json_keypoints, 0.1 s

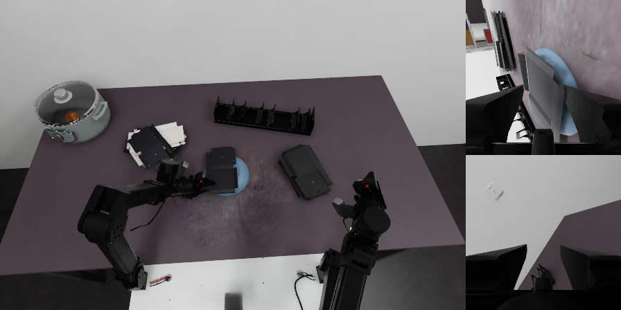R 224 -433 275, 88 -47 -5, -34 -55 -76, 44. L 316 76 56, 18 -84 -51, -5 51 -86, 52. Camera -97 -3 986, 51 -1 -86, -3 -100 -1
{"right": {"points": [118.3, -376.5, 281.2, 234.8, -415.4, 298.9, 213.2, -450.3, 250.4]}, "left": {"points": [294.4, 177.0, 116.5, 314.2, 94.2, 24.6, 317.6, 57.6, 86.7]}}

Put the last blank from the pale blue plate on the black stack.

{"right": {"points": [118.2, -376.5, 281.3, 234.8, -415.3, 299.1, 213.1, -450.4, 250.3]}, "left": {"points": [294.7, 186.4, 115.8, 315.6, 90.5, 44.0, 317.8, 72.6, 79.5]}}
